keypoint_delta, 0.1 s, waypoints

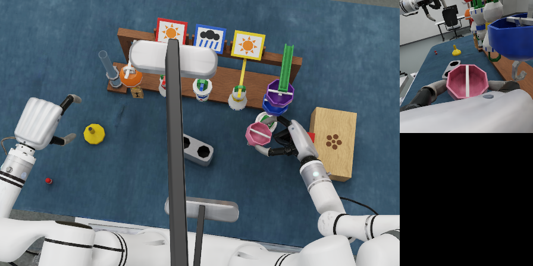R 159 1223 322, -94 24 22, 28 22 93, 60, tips -3 84 137, -14 135 153, -14 79 81, -30 80 71, -46 83 61. L -295 1114 335, 62 73 27, 20 -48 85, 74, tips 3 74 139, 18 141 150, 18 80 81, 34 81 71, 54 79 71. Camera 1354, 0 97 26, 100 0 0

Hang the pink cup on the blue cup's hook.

R511497513518532540494512456t500500500i500500500 L501501500500497505498503495t500501499i500499500
